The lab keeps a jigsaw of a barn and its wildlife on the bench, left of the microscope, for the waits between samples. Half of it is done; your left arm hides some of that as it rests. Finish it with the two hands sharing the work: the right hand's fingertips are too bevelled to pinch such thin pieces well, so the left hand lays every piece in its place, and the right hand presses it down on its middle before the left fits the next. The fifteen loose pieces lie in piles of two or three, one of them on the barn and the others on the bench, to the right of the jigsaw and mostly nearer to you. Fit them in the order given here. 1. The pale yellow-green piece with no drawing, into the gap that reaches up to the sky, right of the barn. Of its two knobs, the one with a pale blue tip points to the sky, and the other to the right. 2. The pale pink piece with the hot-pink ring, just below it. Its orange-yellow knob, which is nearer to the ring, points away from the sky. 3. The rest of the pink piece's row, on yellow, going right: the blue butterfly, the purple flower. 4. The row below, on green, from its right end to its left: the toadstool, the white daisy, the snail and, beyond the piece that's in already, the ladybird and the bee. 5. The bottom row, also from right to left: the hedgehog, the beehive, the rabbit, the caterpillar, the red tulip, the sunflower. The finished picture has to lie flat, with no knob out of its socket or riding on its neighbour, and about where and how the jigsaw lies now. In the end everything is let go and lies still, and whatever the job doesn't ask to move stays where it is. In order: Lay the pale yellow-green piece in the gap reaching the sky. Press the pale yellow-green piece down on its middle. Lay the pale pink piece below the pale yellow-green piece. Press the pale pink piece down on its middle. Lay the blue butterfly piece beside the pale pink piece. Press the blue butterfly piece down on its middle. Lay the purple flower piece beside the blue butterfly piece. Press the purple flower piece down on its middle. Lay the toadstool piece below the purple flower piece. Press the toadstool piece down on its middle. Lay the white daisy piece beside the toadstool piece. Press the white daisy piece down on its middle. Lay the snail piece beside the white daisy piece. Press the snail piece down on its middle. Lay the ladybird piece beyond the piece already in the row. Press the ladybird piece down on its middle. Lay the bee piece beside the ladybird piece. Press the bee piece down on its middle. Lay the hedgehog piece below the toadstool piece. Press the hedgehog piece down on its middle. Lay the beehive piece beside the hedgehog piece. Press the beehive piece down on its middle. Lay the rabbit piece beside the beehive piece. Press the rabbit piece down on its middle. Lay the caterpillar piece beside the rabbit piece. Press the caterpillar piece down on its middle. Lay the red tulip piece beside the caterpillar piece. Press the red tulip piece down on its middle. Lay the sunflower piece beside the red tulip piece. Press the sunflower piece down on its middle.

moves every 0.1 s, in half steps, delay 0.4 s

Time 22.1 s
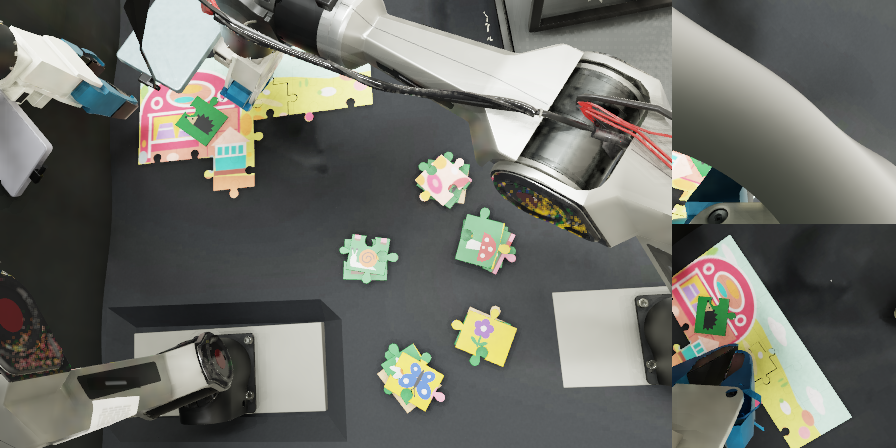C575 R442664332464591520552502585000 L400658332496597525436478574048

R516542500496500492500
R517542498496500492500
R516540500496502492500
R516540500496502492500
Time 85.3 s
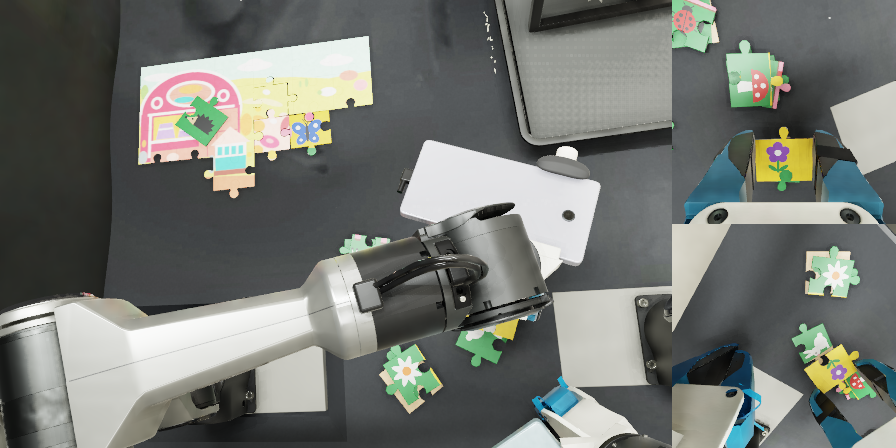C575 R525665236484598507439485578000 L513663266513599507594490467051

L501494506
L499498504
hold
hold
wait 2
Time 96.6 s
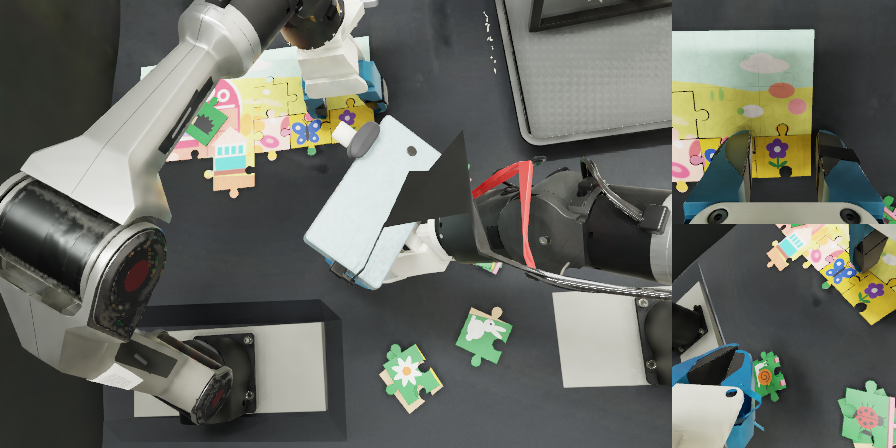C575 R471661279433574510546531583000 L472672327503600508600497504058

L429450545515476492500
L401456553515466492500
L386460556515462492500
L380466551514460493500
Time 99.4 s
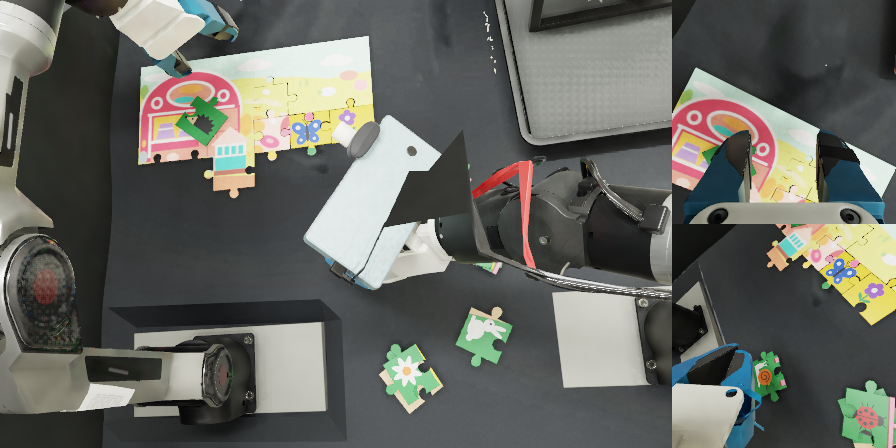C575 R471661279433574509546531583000 L430658342502596527585484550058

R495514637509504464500
R520528644511510459500
R536538644509516458500
R542550624506516461500
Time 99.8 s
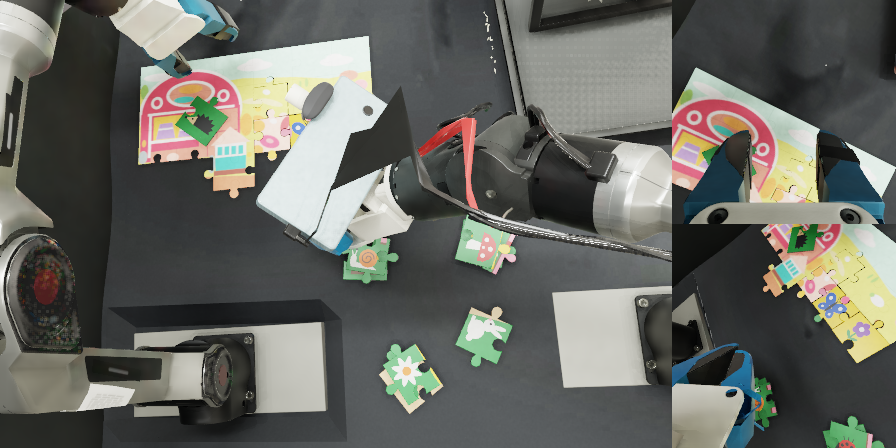C575 R463656290437577510545525586000 L430658342502596527585484550058

R546556604504516464500
R539558566500510472500
R530554536497506479500
R520548514496502486500
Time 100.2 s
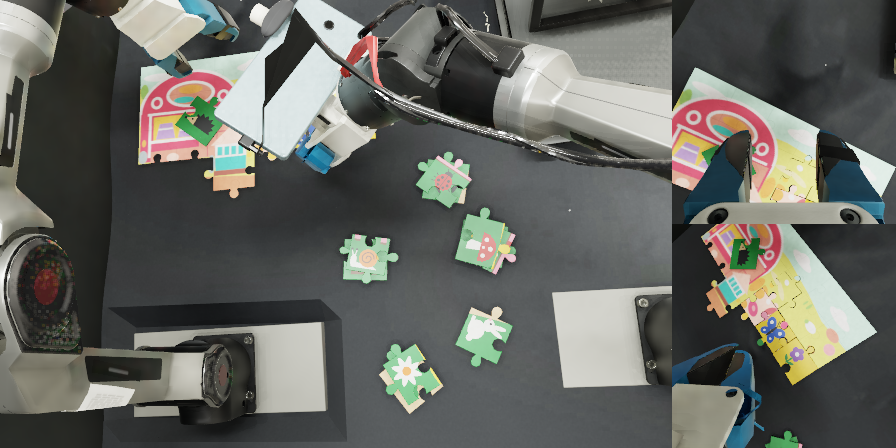C575 R464659313455587518553510584000 L430658342502596527585484550058

R515542504495502491500
R514538499495502491500
R513536497495502491500
R513534497496500492500
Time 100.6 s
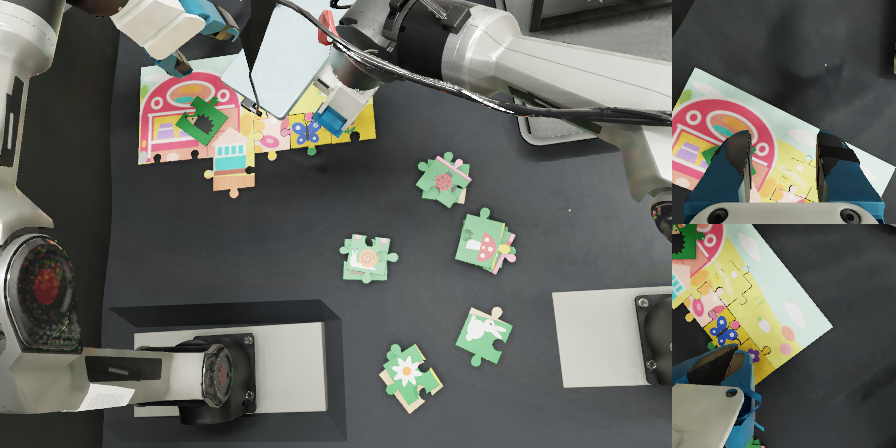C575 R470667324469593520558501581000 L430658342502596527585484550058

R511530496495500493500
R511526496497500495500
R512526495497500495500
R511526493497500495500
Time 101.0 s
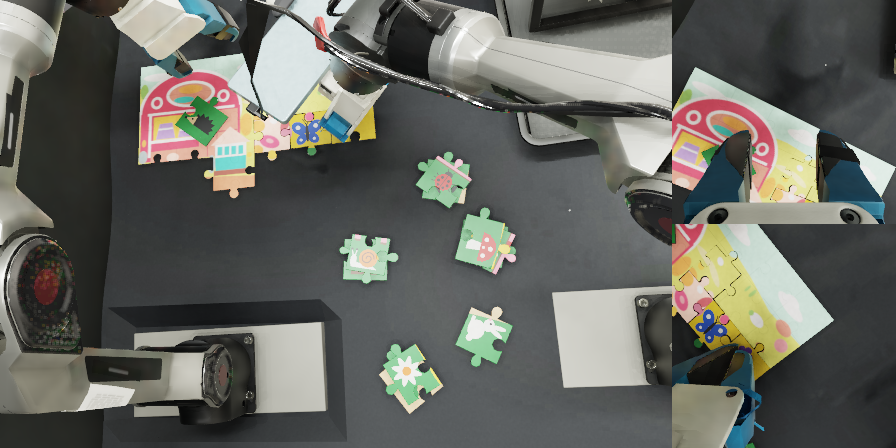C575 R471672324473595518559501581000 L430658342502596527585484550058

R512526495497500495500
R512526495497500495500
R512526495497500495500
R512526495497500495500
R512526495497500495500
R507508498498500499500
R503492500502500501500
R500480503503500503500
R497470503505500507500
R495446506509498511500
R489420509513498516500
R487426513511500515500
R488442511508500512500
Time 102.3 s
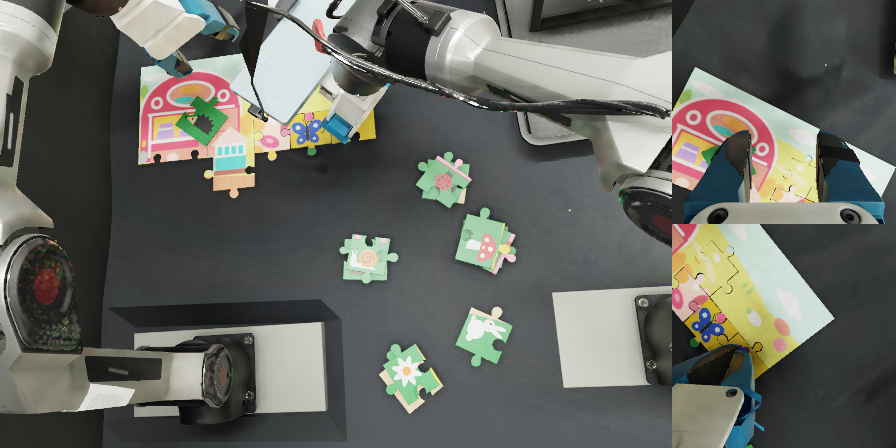C575 R471673323474595518559501581000 L430658342502596527585484550058

R491462508506500508500
R491466508505500507500
R491466508505500507500
R491466508505500507500
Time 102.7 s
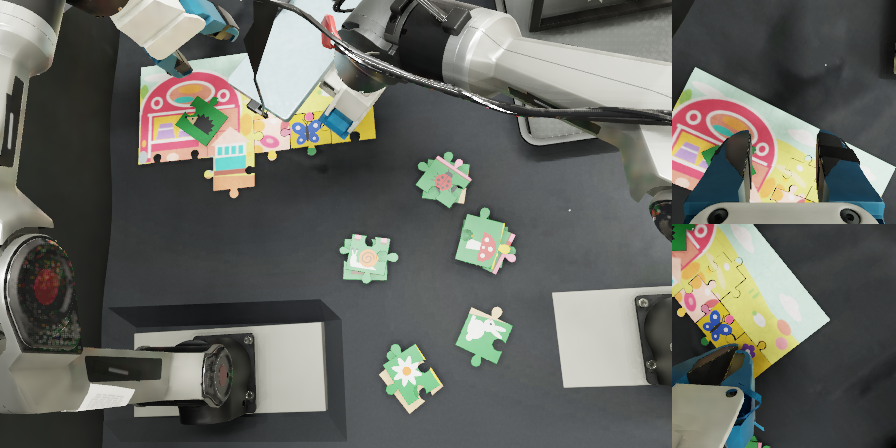C575 R471668324470593521559501581000 L430658342502596527585484550058

R492470506505500507500
R495480506
R497490503
R499496502
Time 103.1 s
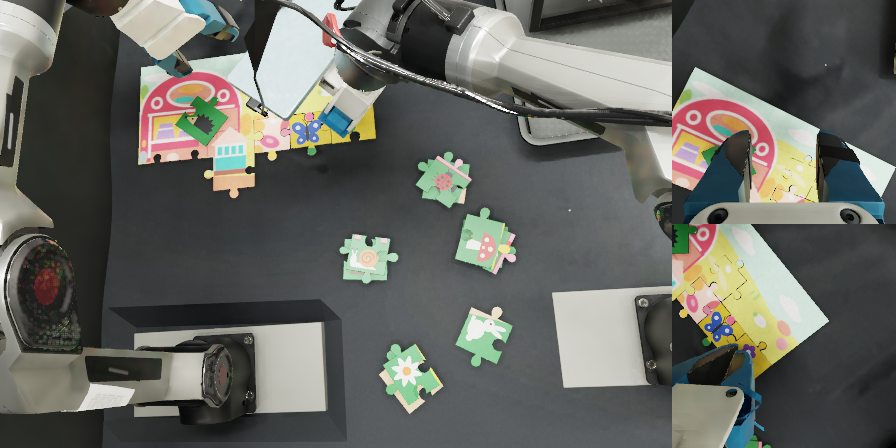C575 R471666324470593521559501581000 L430658342502596527585484550058

hold
hold
R498500477500494497500 L498500499500500500495
R499500455501490496500 L498500499500500500495
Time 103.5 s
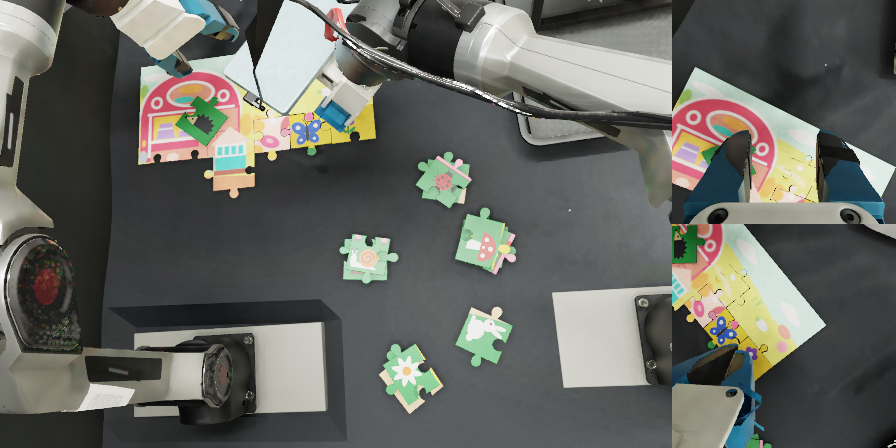C575 R471663324468592523559501581000 L430658342502596527585484550058

R507502417502484491500 L520492498503506500500
R515508382502478486500 L542484496504512501500
R530514361503474481500 L587484489506522502500
R543516351505470481500 L619490479505530504500
R560516353508468481500 L635500467502534504500
R572518357511466481500 L634506458501536506500
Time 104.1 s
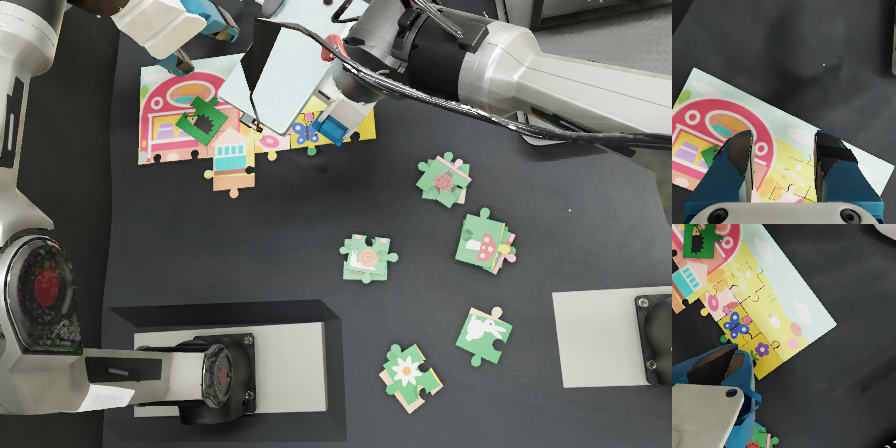C575 R470662318467592523554498584000 L431657343503596527586484548054

R587518367514464480500 L628510450501536506500
R597520375518462481500 L625512443502536507500
R614524392521458484500 L619514435501536508500
R623528405526454488500 L616516430501536508500
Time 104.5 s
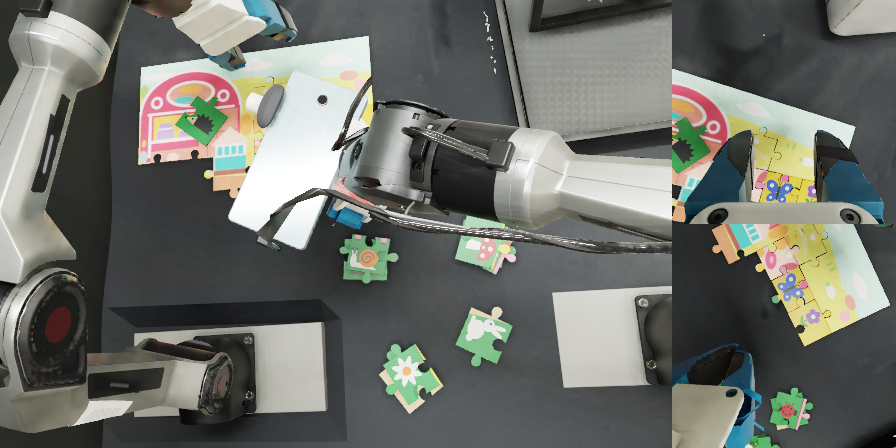C575 R475662294470593521537491592000 L451654340507595529593483532054

R622530432528454492500 L609518422501536508500
R614532454529454496500 L605520415501536508500
R588528479524462499500 L598522407501536508500
R565524497520470501500 L593524401501536508500
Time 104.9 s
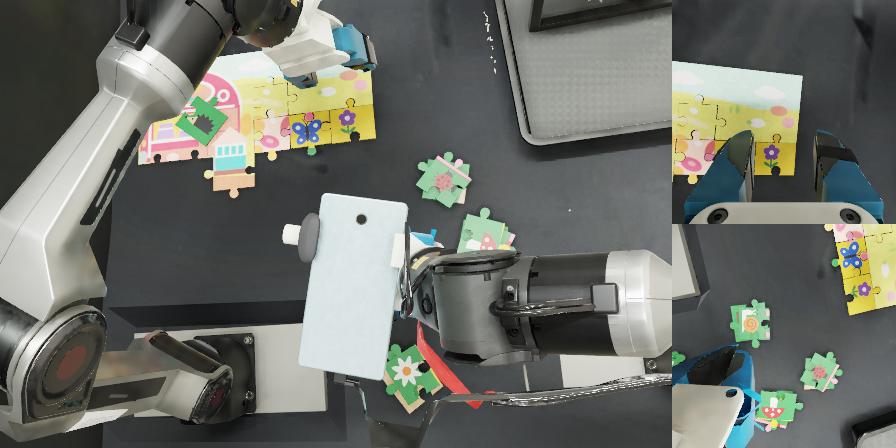C575 R489663273471593523513480597000 L474655330511595528598486511054

R539516506514484499500 L584528396499536510500
R524510509510494498500 L578530391499534510500
R515508510505498497500 L560534407497528510500
R512508510 L541538422497520510500
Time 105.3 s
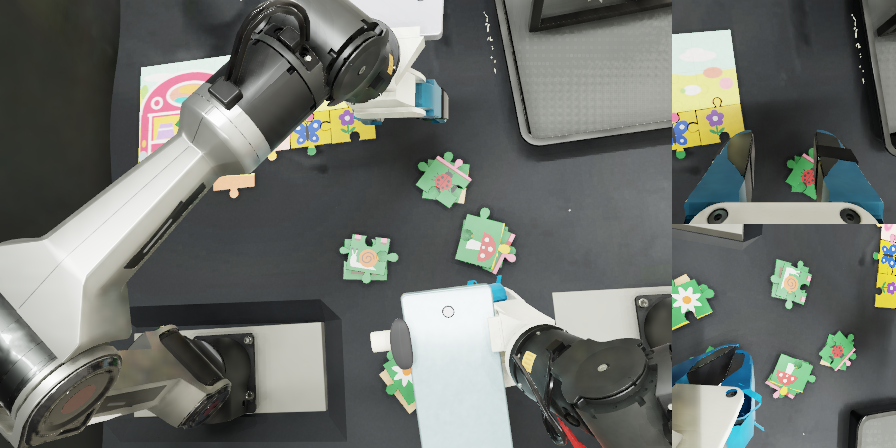C575 R504666264464589527488467594000 L493657316514596526599489489054

R512510510504500495500 L522542448493510512500
R512510510504500495500 L511546465491502514500
R509508508 L504542477491500514500
R506506505 L499536479490498512500
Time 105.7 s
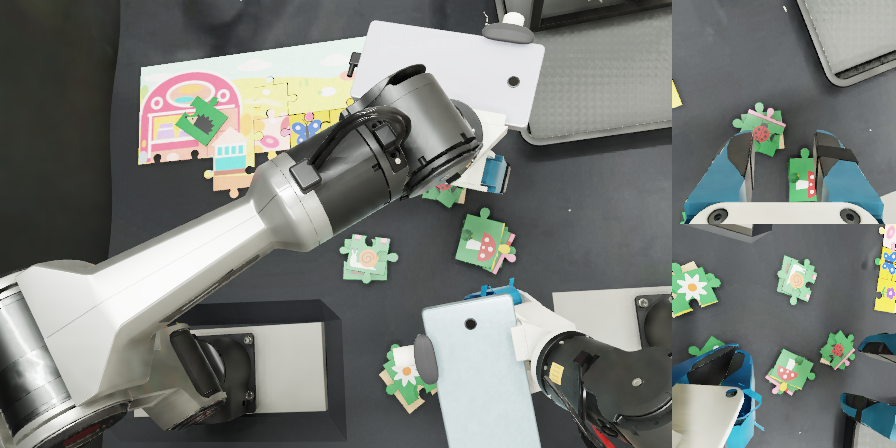C575 R507666263461588527485464592000 L507660298516596522595491470054

R505502504 L497528482491498511500
R503502503 L494522485492498509500
L493518486494498508500
L493514489495498506500
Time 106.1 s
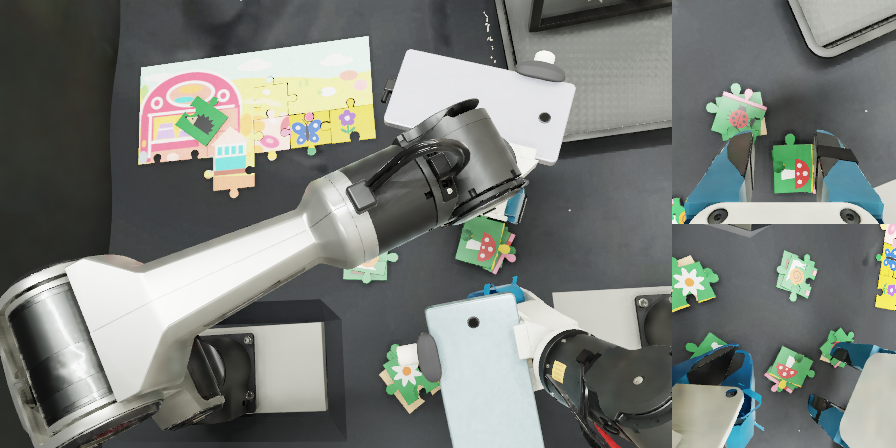C575 R508667264462588528484464592000 L510666293512598519595495468054

L492512491495500506500
L492510494496500505500
L491510495498500506500
L491510495
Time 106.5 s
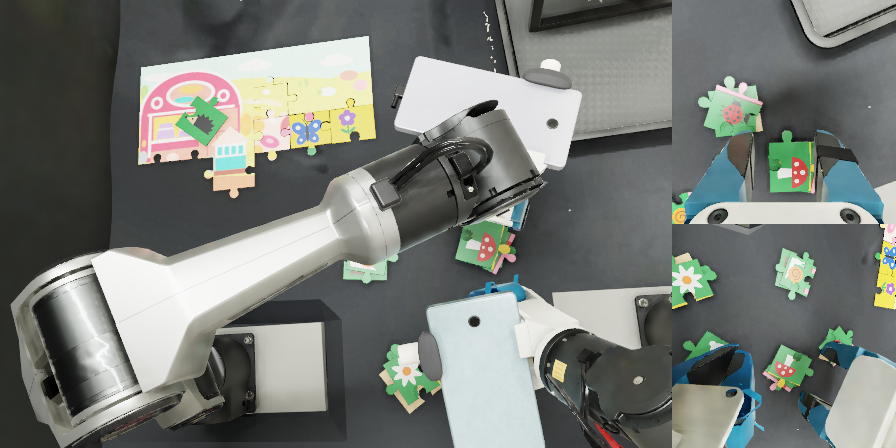C575 R508667264463588529484463592000 L511668291509598517595496469054

L491510495
L491508495
L494504498
L496502499
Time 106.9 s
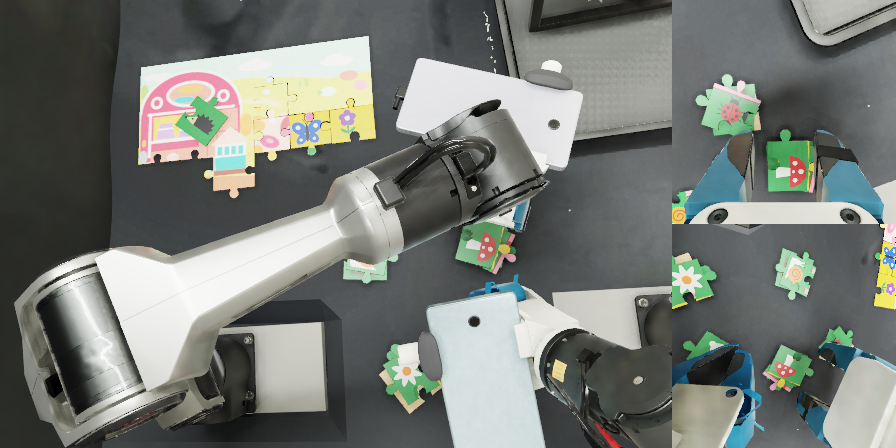C575 R508667264463588529484463592000 L511668291509598516595496469054

hold
hold
hold
L501506493496500502500
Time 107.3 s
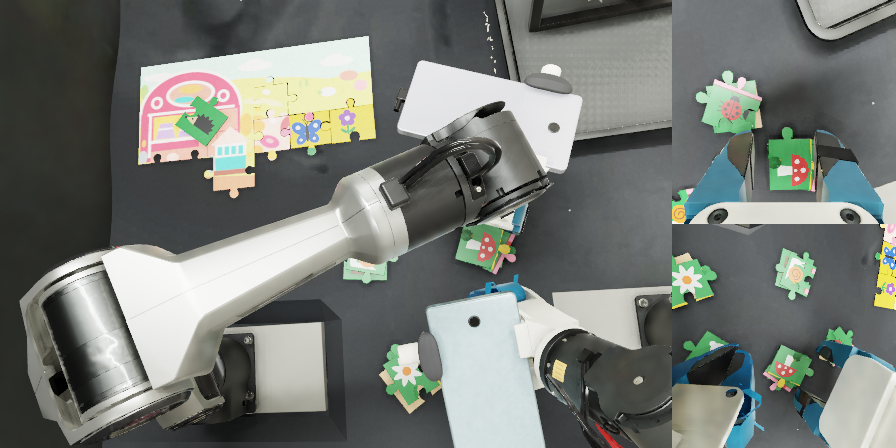C575 R508667264463588529484463592000 L510669290507599515595498469054

L503514484492500504500
L505516481491500505500
L504514483493500505500
L505508488
L505504491496500502500
L505502494
L504502495
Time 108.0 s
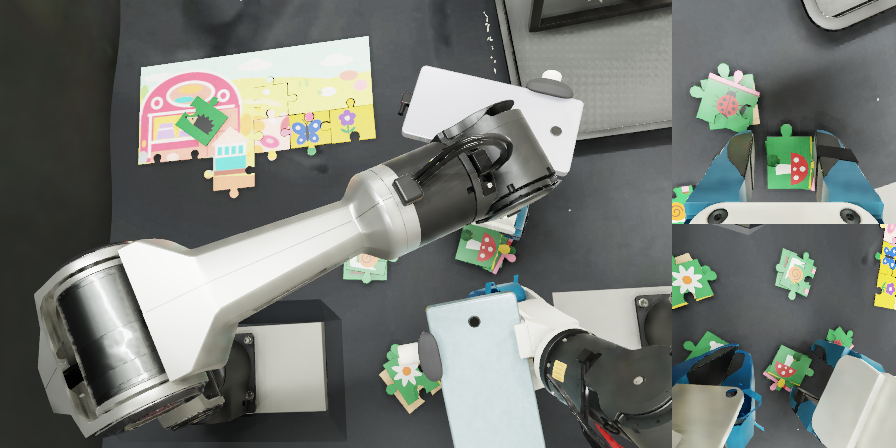C575 R508667264463588529484463592000 L510671289505599512595499470053

L503502497
hold
hold
hold
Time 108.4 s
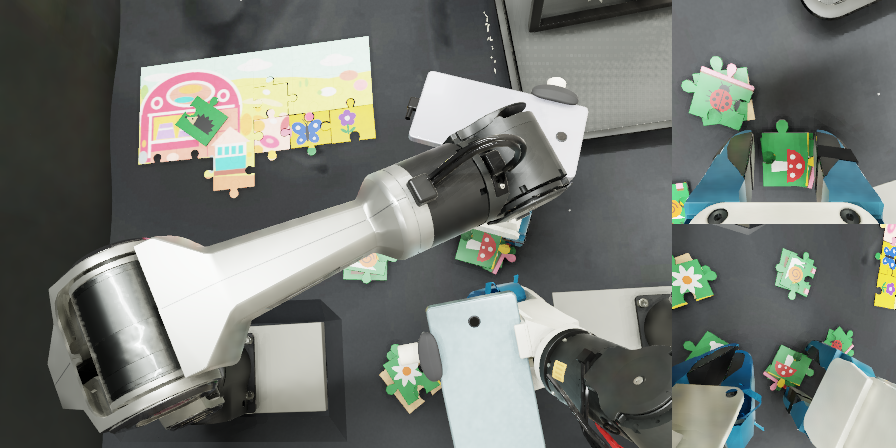C575 R508667264463588529484463592000 L511672287503599510595500470053

L503502497500500500482
L501502498500500500482
L501502498500500500490
L500500500500500500495
L500500500500500500495
L500500500500500500495
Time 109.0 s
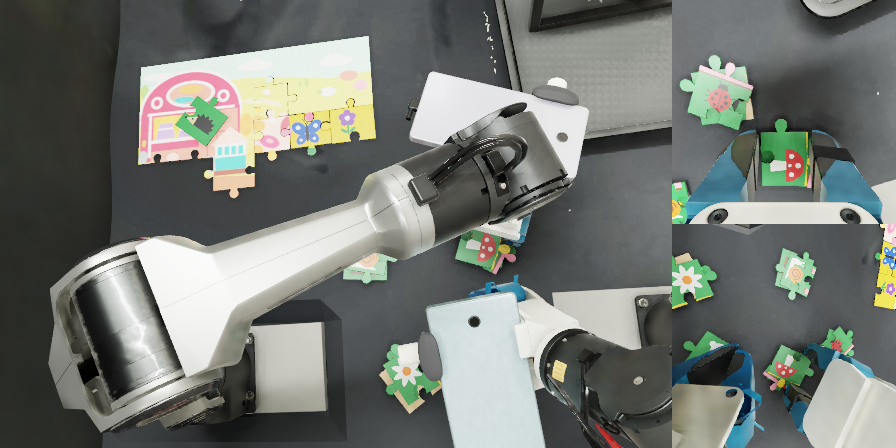C575 R508667264463588529484463592000 L511672287503599510595500470043

L500498500500500500505
L502494501
L504484501501500496500
L506472502504500493500
L499456510506498487500
L495442519508496484500
L480446527509492486500
L465458536506488492500
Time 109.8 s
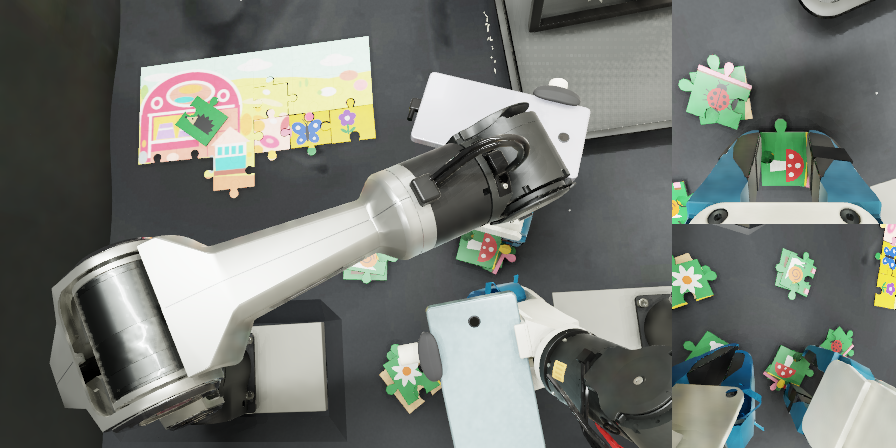C575 R508667264463588529484463592000 L511672287504599510595500470040

L462472536504486495500
L463482532503488497500
L472488521503492500500
L481492513
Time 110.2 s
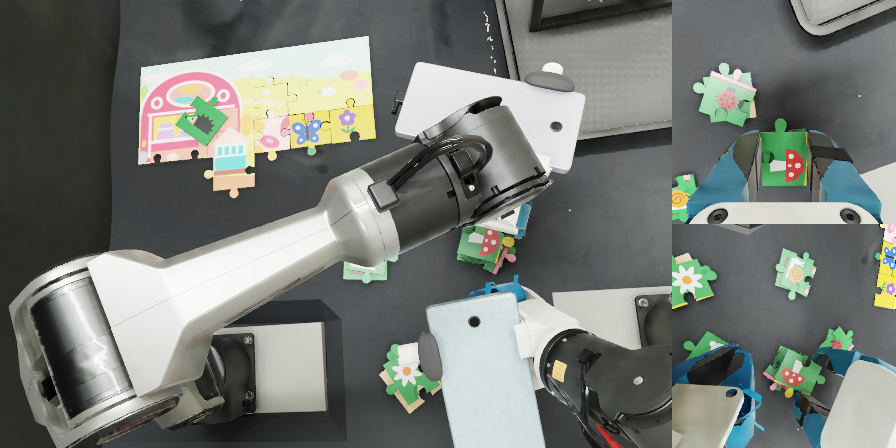C575 R508667264463588529484463592000 L511665288510599513596494471040

L488492508
L489492509
L489492509
L491494508
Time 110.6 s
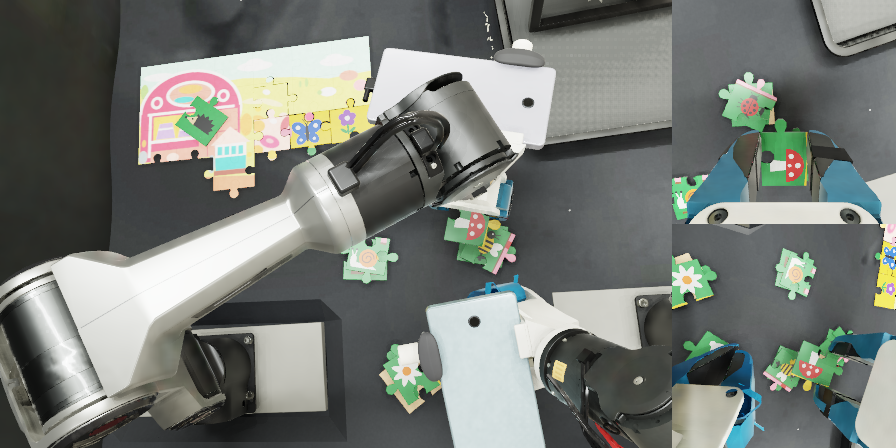C575 R508667264463588529484463592000 L507662292511598514597493477040

L492498506
L495500503
L499500502
hold
hold
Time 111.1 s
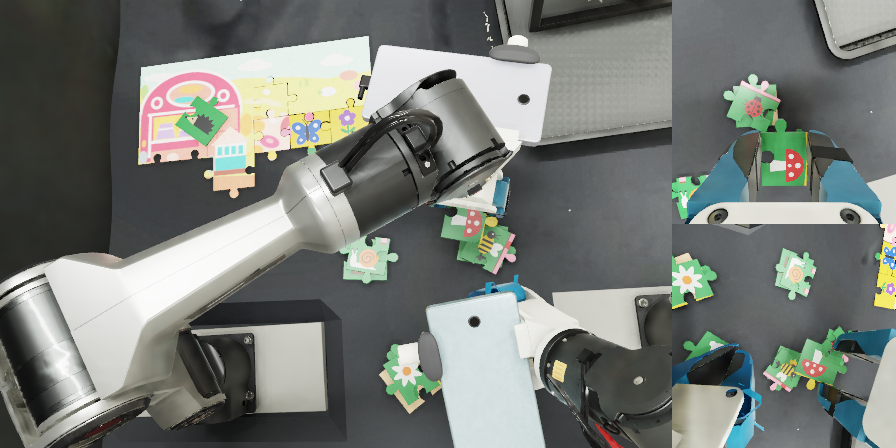C575 R508667264463588529484463592000 L506662293511598515597493477040

hold
L492492506499486494500
L483486514499472492500
L467486524497444487500
L455490533497426485500
L446494536496414483500
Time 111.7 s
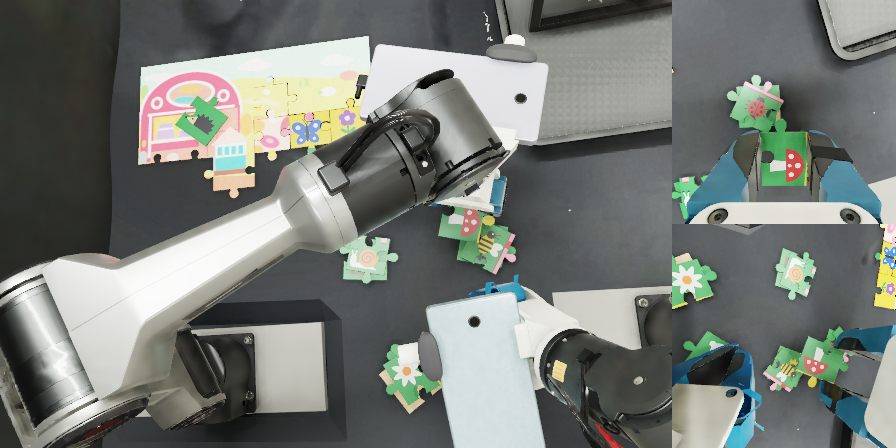C575 R508667264463588529484463592000 L505662293511598515597493478040

L445496540496410483500
R501506493490506499500 L448498540497410482500
R502514486480514499500 L448500537497410482500
R489518475463524503500 L446502536498410480500
